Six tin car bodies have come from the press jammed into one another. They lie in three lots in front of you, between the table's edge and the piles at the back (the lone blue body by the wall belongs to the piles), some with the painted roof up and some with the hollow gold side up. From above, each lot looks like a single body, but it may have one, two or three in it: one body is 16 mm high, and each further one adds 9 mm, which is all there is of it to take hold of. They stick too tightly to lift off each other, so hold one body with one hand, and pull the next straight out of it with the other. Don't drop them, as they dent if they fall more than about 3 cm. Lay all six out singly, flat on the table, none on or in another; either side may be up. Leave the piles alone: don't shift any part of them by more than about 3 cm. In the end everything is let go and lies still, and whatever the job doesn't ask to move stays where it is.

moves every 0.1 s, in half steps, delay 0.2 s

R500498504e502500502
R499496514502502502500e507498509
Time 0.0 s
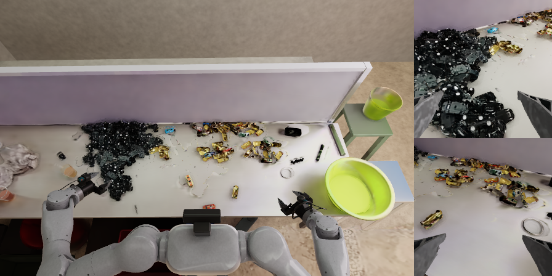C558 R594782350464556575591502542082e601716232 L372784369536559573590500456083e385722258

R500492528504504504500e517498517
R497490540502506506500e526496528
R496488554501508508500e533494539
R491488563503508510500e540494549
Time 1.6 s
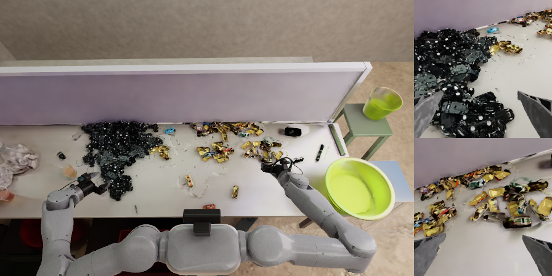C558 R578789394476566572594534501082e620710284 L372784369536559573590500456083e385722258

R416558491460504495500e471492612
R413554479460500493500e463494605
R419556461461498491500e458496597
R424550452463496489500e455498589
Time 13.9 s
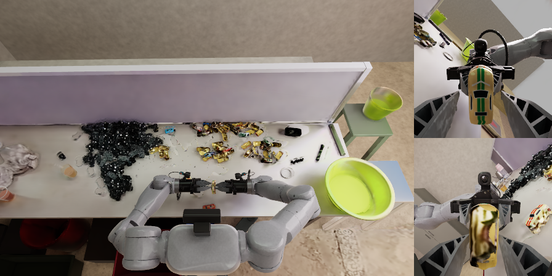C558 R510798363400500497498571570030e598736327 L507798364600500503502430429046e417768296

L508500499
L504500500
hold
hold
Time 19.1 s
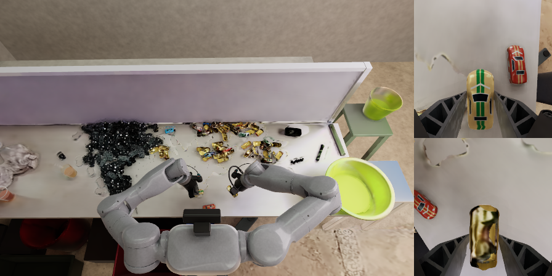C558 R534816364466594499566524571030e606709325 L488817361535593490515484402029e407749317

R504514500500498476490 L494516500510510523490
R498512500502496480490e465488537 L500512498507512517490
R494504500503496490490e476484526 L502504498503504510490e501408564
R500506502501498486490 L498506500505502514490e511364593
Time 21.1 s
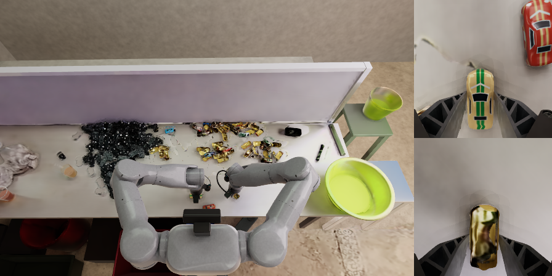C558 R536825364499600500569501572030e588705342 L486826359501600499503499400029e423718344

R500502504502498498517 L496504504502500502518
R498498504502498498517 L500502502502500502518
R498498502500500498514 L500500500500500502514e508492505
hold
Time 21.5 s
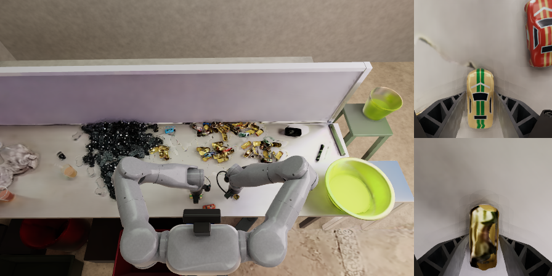C558 R536826363500600500569500572038e586704343 L485828360501600500503500400037e425716345

R498498504 L498500506
hold
hold
hold
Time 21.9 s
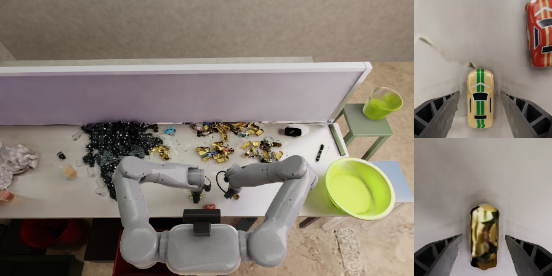C558 R536826363500600500569500572045e586704343 L485827360500600500503500400045e426715345

hold
hold
hold
L498480504
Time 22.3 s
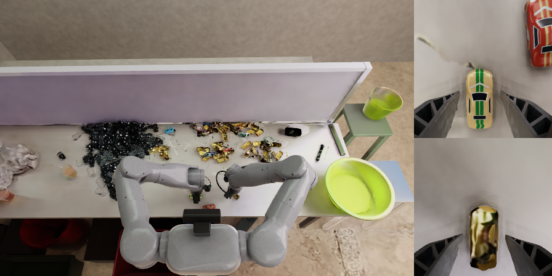C558 R536826364500600500569500572045e586704343 L485828360500600499503499400045e426715346

L498460506
L495458510502514498500
L495468512502528498500e521432508
L489474515500534502500e533428509
L486472521502536504500
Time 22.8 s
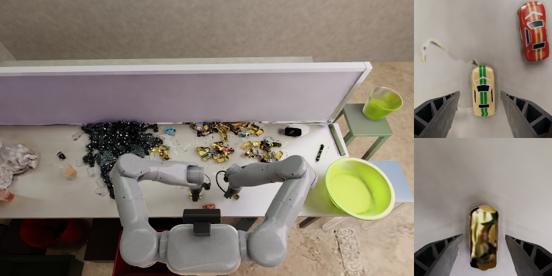C558 R536826364500600500569500572045e586704343 L485821361501600500496500400045e426709346

L484476525502536502500
L484480525500536500500
L484482527502536502500
L484484529502536502500
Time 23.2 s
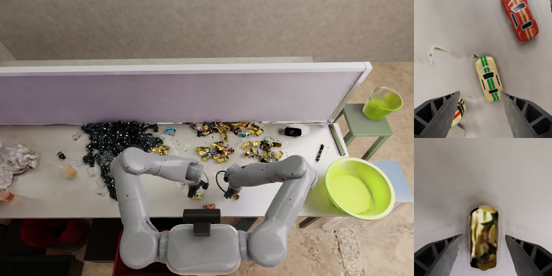C558 R536826364500600500569500572045e586704343 L483817364501600499469500405045e431697347

L484488529500536500500
L481490531502534500500
L482492529502534502500
L482494527500536502500
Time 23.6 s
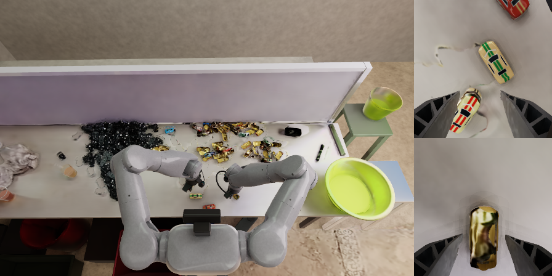C558 R536826364500600500569500572045e586704343 L480814370501600500444500417045e433692346

L482496529500536502500e496502500
L482498529502532502500e492506499
L493500515500518498500
L491502513500516500500
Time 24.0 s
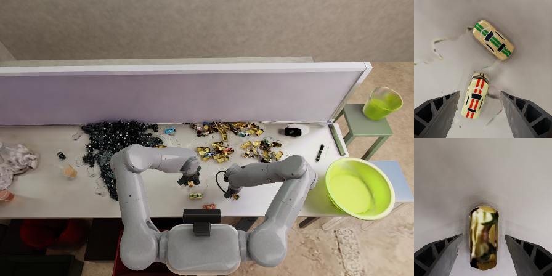C558 R536826364500600500569500572045e586704343 L477813376500600500424500435045e434690346

L489504515500518502500
L489504515500518502500
L491504509500514500500
L493506507500512500500
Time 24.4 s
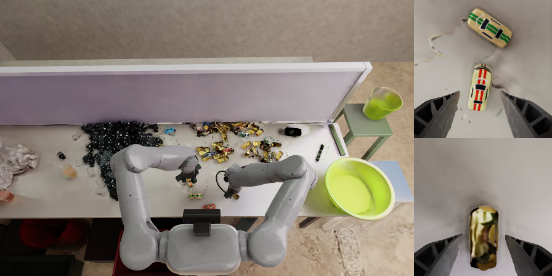C558 R536826364500600500569500572045e586704343 L475813379500600500416500446045e434691346

L495506508500514500500
L495506510500514500500
L493508507500514500500
L496506504500508500500
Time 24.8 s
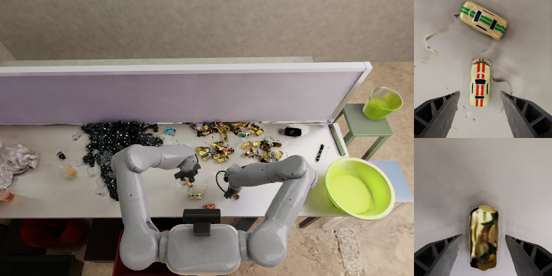C558 R536826364500600500569500572045e586704343 L474814381501600500411501455045e435691347

L498504500
hold
hold
hold
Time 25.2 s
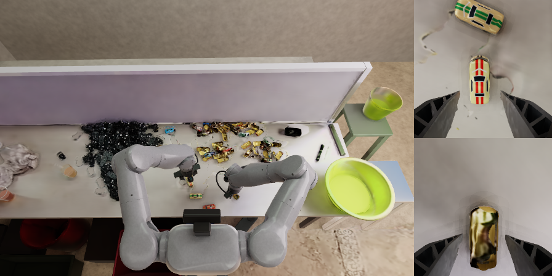C558 R536826364500600500569500572045e586704343 L474814382501600500409501459045e435692347

L502516496
L504528494
L505538492
L502538494
L500532496
L498522498
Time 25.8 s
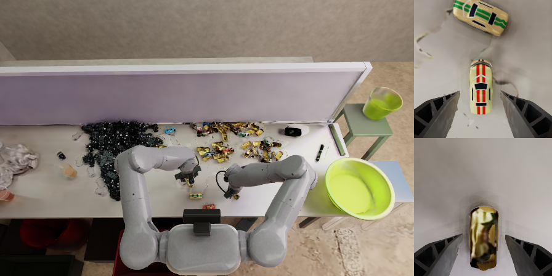C558 R536826364500600500569500572045e586704343 L475820381501600500409501459045e436695348

L498512500500498502460
L500504500500498502460
L500500500500500500469
L500500500500500500472
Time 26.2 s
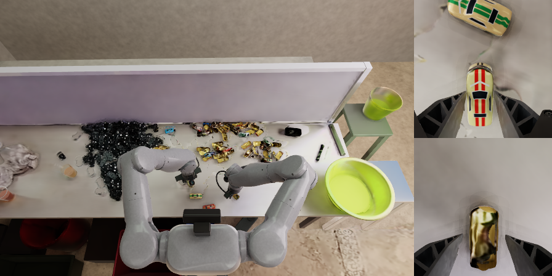C558 R536826364500600500569500572045e586704343 L474824381500600500409500459029e437698349

L500500500500500500472
L500500500500500500472
L500492500
L500482500
L500468500
L500460502e479480492
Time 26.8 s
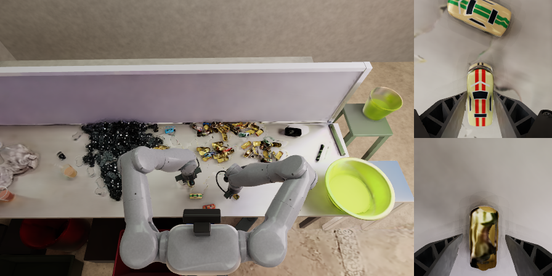C558 R536826364500600500569500572045e586704343 L474823381500600500409500459028e437698348

L502474502e482490495
L504492502
hold
hold
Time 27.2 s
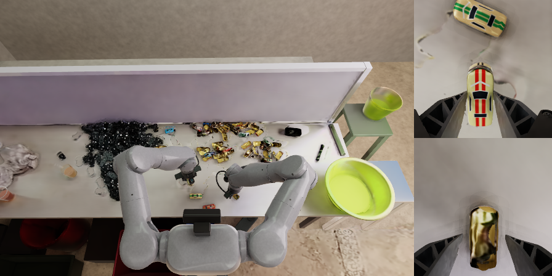C558 R536826364500600500569500572045e586704343 L474818381500600500409500459028e435695347

hold
R498490500 L502496498492492495490
R496478502 L506494495487486491490
R494476502 L506494500489488491490
R494480502501500508500 L508494497485484489490
R492480501501500516500 L510492495479478484490
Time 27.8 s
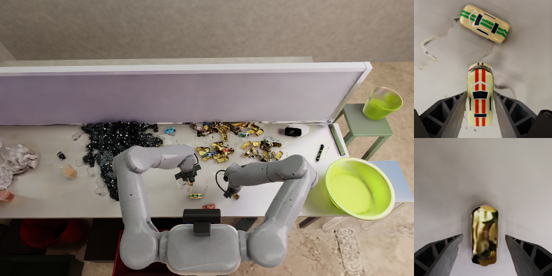C558 R536823364501600500569500572045e586703343 L475817380504600494411501454028e433696347

R490480501500500524500 L510490497477476484490
R488480503500502528500 L510490499477474484490
R490482501498502528500e534494473 L512490497477474482490
R492482501498502526500e530496474 L510490497477474482490
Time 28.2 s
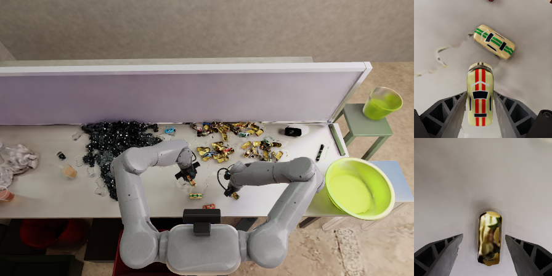C558 R533819364487599500568509573045e591701339 L478815378517597480420502441028e431700347

R492484505500502526500 L510492497477476484490
R489484507500502528500 L512492497477476484490
R490486503498502528500 L512492497477476482490e479540492
R490488503498502526500 L510490497477474482490e477540490
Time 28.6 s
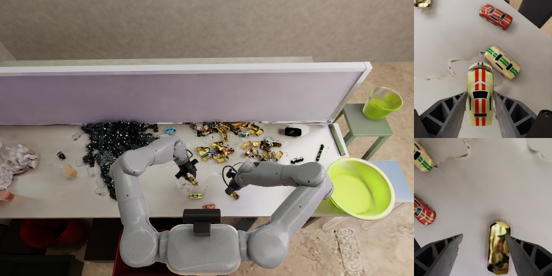C558 R529815365467595499564523573045e598701334 L481812377533589468432499427028e428706346

R490488503498502526500 L512490495477474482490
R488488503500502528500 L512492495477476484490
R488488503500502528500 L512492495477476484490
R488490501498502526500 L510492497477474484490
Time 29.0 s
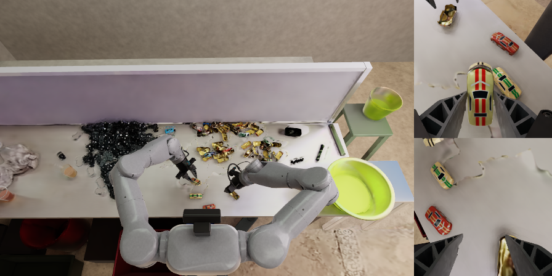C558 R526812366449586498558536573045e601703330 L484810376550578461445493417028e424713345

R486490503498502526500 L508492497477474484490
R486490503498502528500 L508492495477476484490
R486490503500502528500 L510490495475476482490
R488492503500502526500 L510490495475474482490
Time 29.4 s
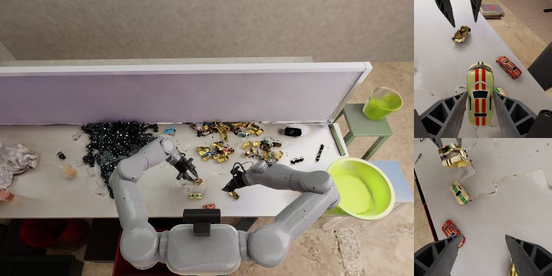C558 R522809367432574498550548572045e604706328 L486808374566564459460484410028e422719343

R486492503498500526500 L510494495477474484490
R486492503498500526500 L510492495477476484490
R482492503498500526500 L510490495475476484490
R482492501498500528500 L508492495475476484490
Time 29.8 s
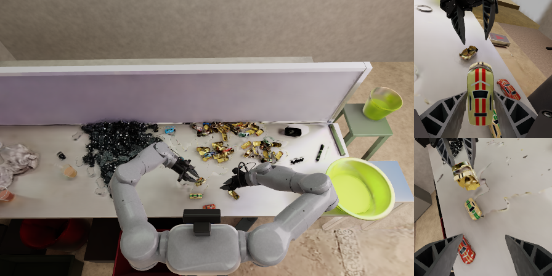C558 R518806368419559498540557572045e604711328 L489805373580547463474472408028e419725340

R482492501498500528500 L509492493477476484490
R482496501498500526500 L511490493477476484490
R480494500500500526500 L511490493475474482490
R480494498498500526500 L511490493475474482490e476530470
